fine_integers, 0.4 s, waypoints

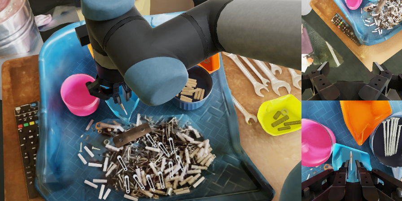R 465 46 59, 0 0 -100, 25 -97 0, 13. L 335 277 305, 0 0 -100, -66 -75 0, 85. Camera 84 58 742, 46 -9 -88, -19 -98 0
46518,4601,5854,31122,4017,-12,1314,33511,27673,30541,29394,-11026,-27,8495

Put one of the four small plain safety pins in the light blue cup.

46413,4524,9828,31119,4016,-30,1262,33510,27674,30539,29395,-11026,-27,8494
